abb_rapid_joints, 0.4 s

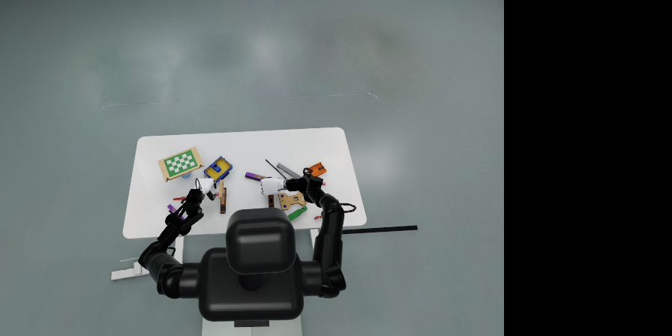R joints 74 -13 -29 38 -127 -42 29, 460 -100 14, 0 0 -100, -4 100 0, 40, tips -45 119 185, -46 178 203, -49 123 148, -68 130 138, -88 137 128. L joints -24 19 -55 -89 113 -27 34, 444 175 50, 3 -52 -86, 100 4 1, 31, tips 36 111 189, 39 178 200, 43 125 148, 65 130 140, 85 134 133. Camera -90 -7 1309, 47 0 -88, -1 -100 0
T_ROB_R: MoveAbsJ [74.2,-13.0,-29.0,38.4,-127.5,-42.1,28.6], vmax, fine, tool0;
T_ROB_R: g_MoveTo 39.8;
T_ROB_R: Set_thumb [-44.7,118.5,185.3];
T_ROB_R: Set_index [-45.9,177.6,203.1];
T_ROB_R: Set_middle [-49.2,123.4,148.5];
T_ROB_R: Set_ring [-68.3,130.0,137.7];
T_ROB_R: Set_little [-87.5,136.8,127.8];
T_ROB_L: MoveAbsJ [-23.8,18.6,-55.5,-89.0,113.3,-26.7,33.7], vmax, fine, tool0;
T_ROB_L: g_MoveTo 30.5;
T_ROB_L: Set_thumb [36.1,111.0,189.1];
T_ROB_L: Set_index [38.8,177.8,200.5];
T_ROB_L: Set_middle [43.3,125.0,147.6];
T_ROB_L: Set_ring [64.6,130.2,140.5];
T_ROB_L: Set_little [85.4,134.2,133.0];

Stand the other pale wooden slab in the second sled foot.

T_ROB_R: MoveAbsJ [80.6,-20.5,-29.6,53.6,-129.0,-35.0,23.0], vmax, fine, tool0;
T_ROB_R: g_MoveTo 47.0;
T_ROB_R: Set_thumb [-44.7,118.8,185.2];
T_ROB_R: Set_index [-46.1,176.8,203.1];
T_ROB_L: g_MoveTo 36.3;
T_ROB_L: Set_thumb [36.2,111.9,189.1];
T_ROB_L: Set_index [38.9,177.4,200.5];
